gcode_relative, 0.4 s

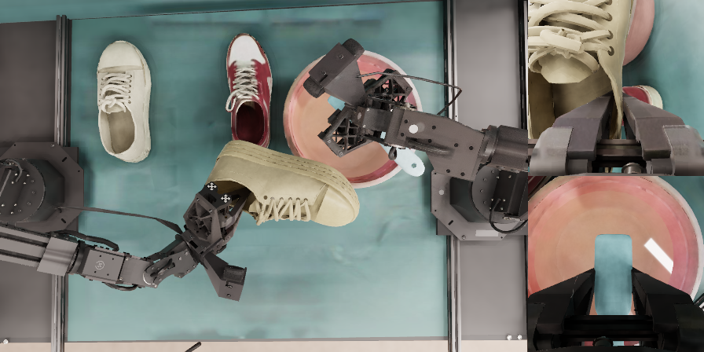R 147 -162 166, 31 10 -94, 69 -71 15, 31. L -8 21 171, 54 -67 -51, -60 12 -79, 3. Camera 4 -9 854, 3 0 -100, 0 -100 0

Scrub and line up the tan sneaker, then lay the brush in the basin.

T1 G91 G1 X20.1 Y-15.6 Z-6.7 A-0.3 B2.0 C6.1 S0.0
T2 G91 G1 X32.8 Y-30.2 Z8.7 A-0.7 B-6.7 C-3.2 S0.0
